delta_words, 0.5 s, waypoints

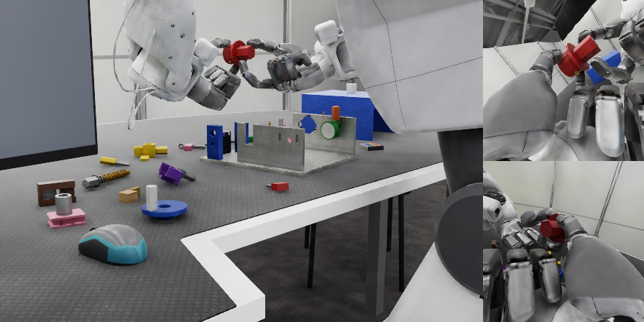R 14 22 1183, -85 -48 -20, 32 -79 53, 36, tips -54 -74 197, -50 -118 197, -28 -79 94, -8 -80 88, 11 -86 81. L -19 25 1200, 63 -52 58, 37 86 36, 37, tips -51 76 191, -51 126 193, -26 85 90, -5 87 85, 13 92 75. Camera 251, 0 20 98, 100 0 0

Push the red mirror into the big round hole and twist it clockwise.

R left 3 up 1 tipaway 0 close 1t500499500i500501500m500500500 L right 0 tipaway 0 close 13t500500500i500500500
